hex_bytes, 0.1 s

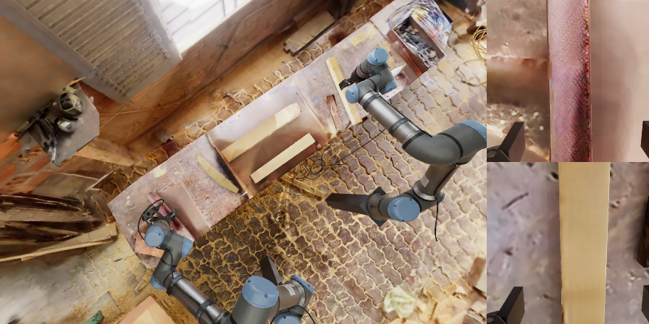R 595 1292 584, 0 100 0, -94 0 -34, 88. L -395 1275 -144, -13 98 15, 75 0 66, 87. Camera 1370, 0 99 12, 100 0 0

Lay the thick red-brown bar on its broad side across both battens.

80080080080080080000280A8127F97F87FB812000
